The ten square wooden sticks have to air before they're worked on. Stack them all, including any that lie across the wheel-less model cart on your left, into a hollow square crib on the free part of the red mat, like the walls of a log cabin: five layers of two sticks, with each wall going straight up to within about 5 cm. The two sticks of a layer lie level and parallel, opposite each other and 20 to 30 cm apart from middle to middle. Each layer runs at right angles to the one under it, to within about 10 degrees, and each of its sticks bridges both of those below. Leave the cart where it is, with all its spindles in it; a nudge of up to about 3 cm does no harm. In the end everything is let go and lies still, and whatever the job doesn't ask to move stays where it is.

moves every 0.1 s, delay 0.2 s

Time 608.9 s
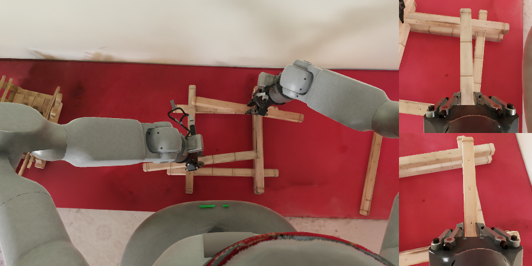C574 R535786350466594504513500599020e605658291 L507785305534594502508499400022e412657290

R471505509501493500490 L529505489500508500490e530500518
R482504503500495500490 L516504493500505500490e522494514
R488507503 L509507497
R489510504500498499490 L509509497
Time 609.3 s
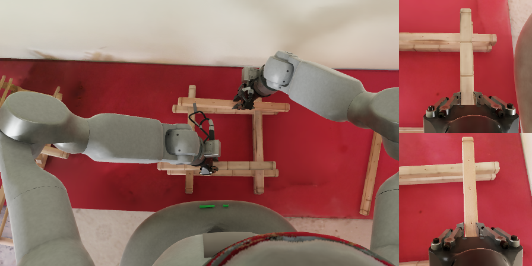C574 R525786354465594502503499600020e594660296 L517786302535594499499499400022e421658295

R487510502 L513509494499501500490
R488507502e486512499 L511507495e518499509
R493506501e492511498 L507505498e516494509
R495506500 L502506499
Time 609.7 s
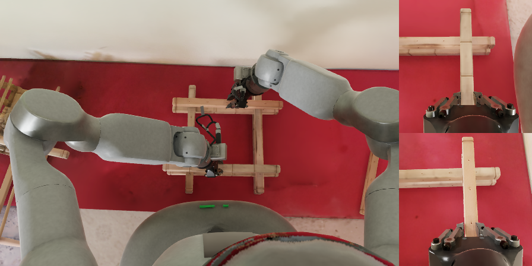C574 R522789356466594502502499600020e589662296 L520789301534594499499499400022e425658297

R498506500 L500508500
R499508500 L500509500
R499509499 L500510498e510500504
R498508499 L500509498e511499505
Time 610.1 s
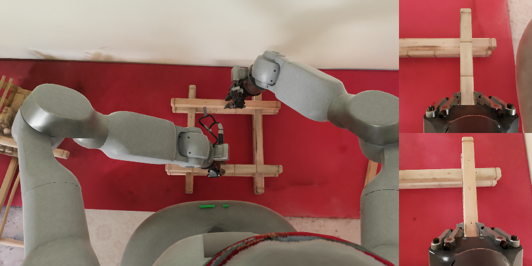C574 R521792356466594502502499600020e587666296 L522791301534594499499499400022e430657299

R499505499 L500505499
R500502499 L500502501
R500501498
R500502498
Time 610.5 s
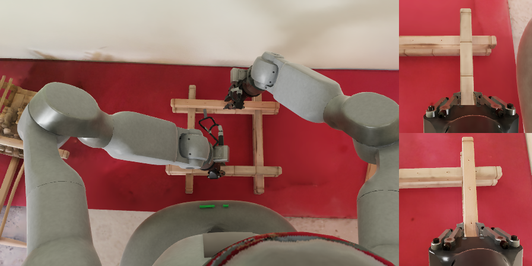C574 R520793356466594502502499600020e585667296 L522793300534594499499499400022e432658299

R500502498
R500501499
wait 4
R500501499499499500527 L500500499500501500525
R500501499500499500527 L500500499500501500525
R501500501500500500523 L500500500501501500522
R501500499500500500507 L499500500500500500507
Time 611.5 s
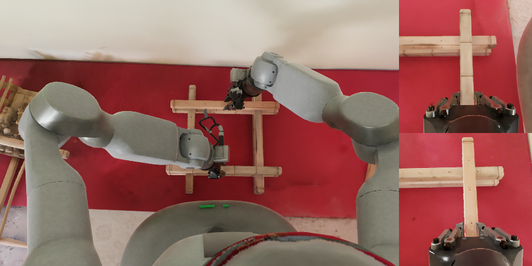C574 R520794356466594501501499600039e585667296 L522793300534594498498499400039e432657300

hold
hold
hold
hold
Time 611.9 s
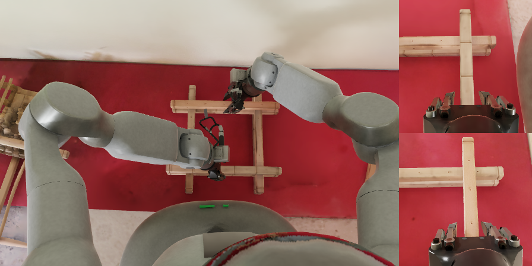C574 R520794356466594501501499600045e586667296 L522793300534594499498499400046e432657300

R500492500 L499492500
R500484500 L499484500
R508479499 L492478501
R515480496500501501500 L485477502
R526486492500504500500 L473480502500501501500e482474500
R531490490500506500500 L468484501e481473498
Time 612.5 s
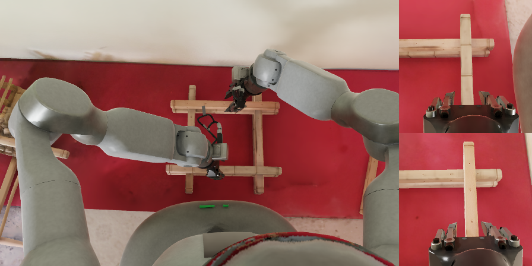C574 R523787355466594501501499600045e592662295 L519786301534594499498499400046e427651300

R530492489499505501500 L468487501
R530494490500507501500e535499483 L467489501500501502500
R530495492500510500500e535501480 L466489500
R531497489499512501500 L465488501500501502500
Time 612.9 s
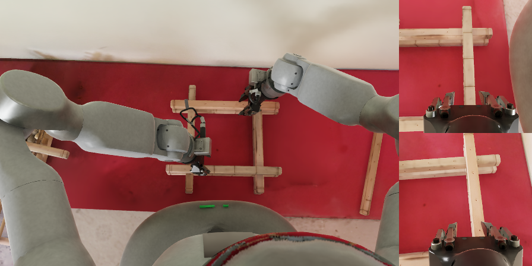C574 R535784351467594504510499600045e605659291 L506780302533594498497499400046e419642298

R520496494500508501500 L476493500
R519498493500508500500 L477493501501501502500
R519498493500510501500 L470492501500502502500
R525499491500512501500 L463491502500501503500
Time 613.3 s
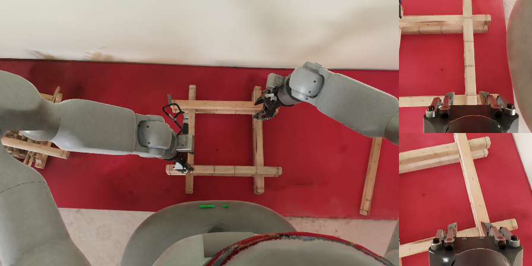C574 R545784348467594508522499598045e615659284 L496777303531595498496500400046e413636296

R519499494500509500500 L476494503
R516499494500508500500 L477495500500501502500
R518498494500510501500 L470493501500502503500
R525500491500512500500 L462492503500501503500
